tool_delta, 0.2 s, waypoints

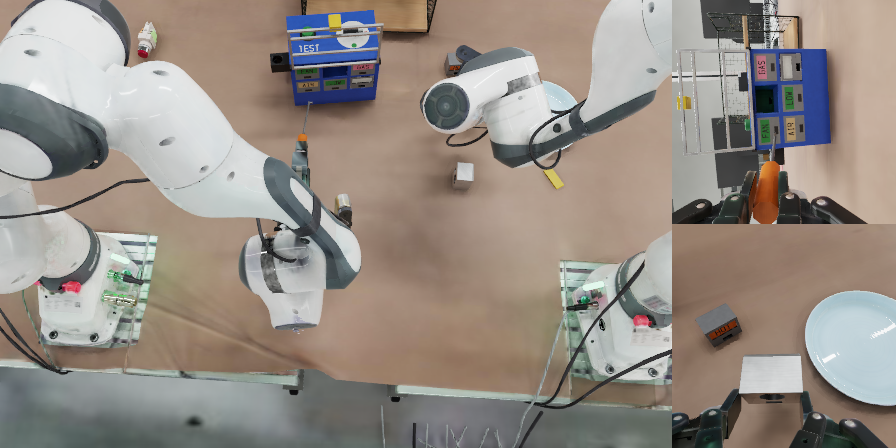R 284 969 608, 36 79 50, 82 -2 -57, 50. L -68 918 474, 0 15 99, -2 99 -15, 17. Camera 1061, 0 94 34, 100 0 0

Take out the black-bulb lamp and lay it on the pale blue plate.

R542579537484503522486 L500503501499500500483
